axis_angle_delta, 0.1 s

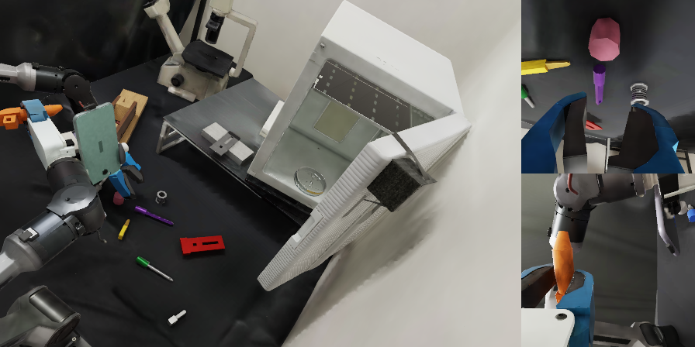R 182 8 326, 45 85 -26, 2 -30 -95, 21. L 368 -127 71, 16 -55 -82, 92 38 -7, 40. Camera -174 -509 867, 74 13 -66, 47 -80 37

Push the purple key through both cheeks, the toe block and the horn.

right position: 0.0 0.0 0.0; gripper: 0.3
left position: -0.4 -0.3 0.1; rotation: 0.03 -0.05 -1.00 1.4; gripper: 4.0
